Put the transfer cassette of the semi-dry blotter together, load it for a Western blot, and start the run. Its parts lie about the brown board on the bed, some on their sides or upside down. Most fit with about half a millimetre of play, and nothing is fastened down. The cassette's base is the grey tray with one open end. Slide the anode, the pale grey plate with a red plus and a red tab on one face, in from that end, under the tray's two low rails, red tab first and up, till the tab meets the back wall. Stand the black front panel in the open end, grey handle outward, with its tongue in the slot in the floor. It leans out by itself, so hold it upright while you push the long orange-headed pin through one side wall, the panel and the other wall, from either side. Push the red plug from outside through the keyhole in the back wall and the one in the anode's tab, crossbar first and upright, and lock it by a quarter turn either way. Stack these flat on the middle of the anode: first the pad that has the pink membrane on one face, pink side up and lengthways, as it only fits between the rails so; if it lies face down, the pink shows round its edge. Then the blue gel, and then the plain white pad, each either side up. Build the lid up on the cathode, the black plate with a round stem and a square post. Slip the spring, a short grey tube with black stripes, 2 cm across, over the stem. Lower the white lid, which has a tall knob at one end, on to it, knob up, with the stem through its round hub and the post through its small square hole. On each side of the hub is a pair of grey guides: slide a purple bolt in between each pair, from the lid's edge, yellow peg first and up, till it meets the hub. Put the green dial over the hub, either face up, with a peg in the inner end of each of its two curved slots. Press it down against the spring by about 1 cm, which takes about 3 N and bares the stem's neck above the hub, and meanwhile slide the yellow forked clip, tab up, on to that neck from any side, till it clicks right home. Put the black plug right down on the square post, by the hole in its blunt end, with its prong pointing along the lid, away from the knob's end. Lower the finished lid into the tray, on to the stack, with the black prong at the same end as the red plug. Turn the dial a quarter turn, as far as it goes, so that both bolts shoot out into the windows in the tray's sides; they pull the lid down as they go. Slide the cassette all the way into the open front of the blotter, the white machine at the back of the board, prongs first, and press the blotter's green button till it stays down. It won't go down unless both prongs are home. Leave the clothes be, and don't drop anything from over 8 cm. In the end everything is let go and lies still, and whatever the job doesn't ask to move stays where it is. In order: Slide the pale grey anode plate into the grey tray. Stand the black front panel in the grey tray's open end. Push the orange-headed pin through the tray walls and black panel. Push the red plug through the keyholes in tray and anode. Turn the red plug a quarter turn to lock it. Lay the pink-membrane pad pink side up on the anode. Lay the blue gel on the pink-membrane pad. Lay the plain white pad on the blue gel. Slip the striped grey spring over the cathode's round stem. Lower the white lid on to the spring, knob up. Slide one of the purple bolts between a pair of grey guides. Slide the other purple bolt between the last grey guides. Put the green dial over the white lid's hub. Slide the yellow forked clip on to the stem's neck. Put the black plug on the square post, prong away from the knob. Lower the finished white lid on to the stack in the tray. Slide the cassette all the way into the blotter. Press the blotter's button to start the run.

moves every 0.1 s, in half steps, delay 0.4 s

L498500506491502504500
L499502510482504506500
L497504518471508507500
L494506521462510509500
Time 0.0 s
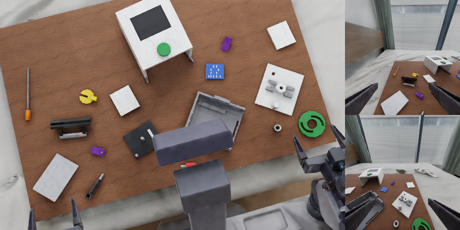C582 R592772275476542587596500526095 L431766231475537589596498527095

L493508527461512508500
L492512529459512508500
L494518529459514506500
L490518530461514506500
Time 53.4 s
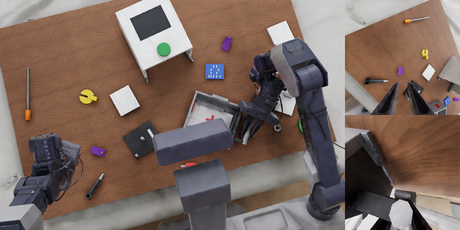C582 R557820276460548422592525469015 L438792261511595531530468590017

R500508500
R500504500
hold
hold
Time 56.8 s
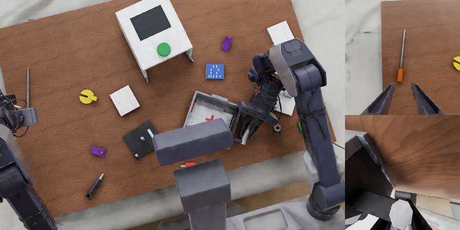C582 R556821276460548422592525468015 L394816292500597524599496515032

L497512503499510504500
L500506500
L500504500
hold
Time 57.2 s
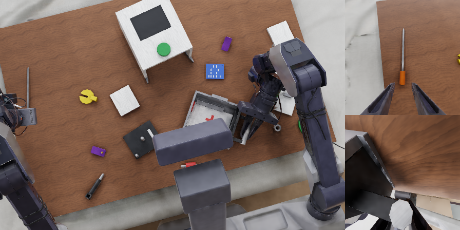C582 R556821276460548422592525468015 L392818293498597523600500506032

hold
hold
hold
hold
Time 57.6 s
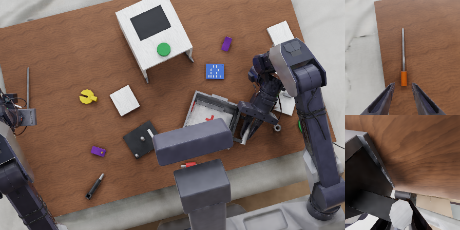C582 R556821276460548422592525468015 L392819293498597523600501504032

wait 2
L501516502
L501526504
L503530503
L503526503
L501522504
L501520504
L501518504
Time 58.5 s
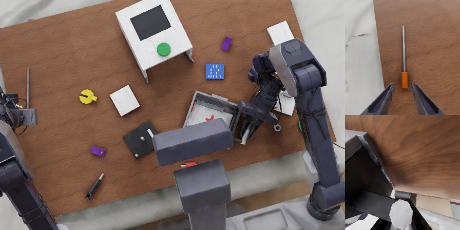C582 R556821276460548422592525468015 L391822294498597523600501504032

L502510507
L502510507
L500512506
L501510504
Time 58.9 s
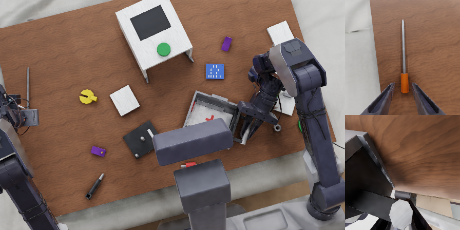C582 R556821276460548422592525469015 L391826294499598522600501504032

L501506504
L501500504
L501498504
hold
